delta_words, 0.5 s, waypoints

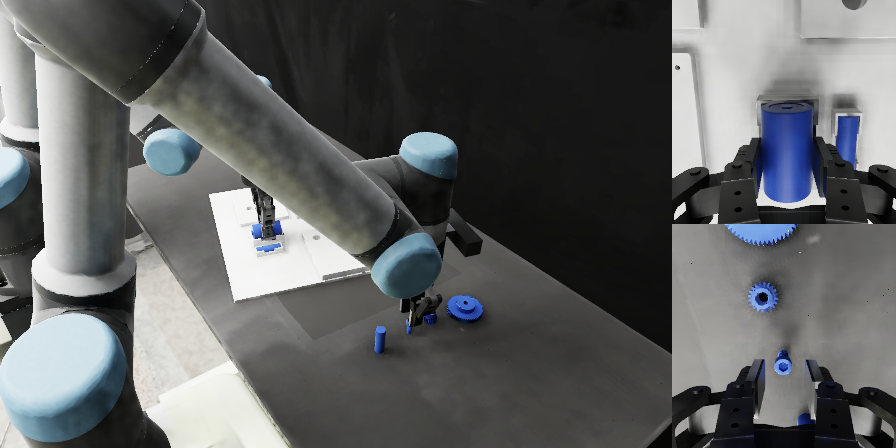R 124 604 616, 0 100 0, 31 0 -95, 27. L -145 613 872, 0 100 0, 31 0 -95, 31. Camera 660, 0 57 82, 100 0 0

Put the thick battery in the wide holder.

R near 1 tipaway 0 close 1 L down 5 ccw 1 close 30
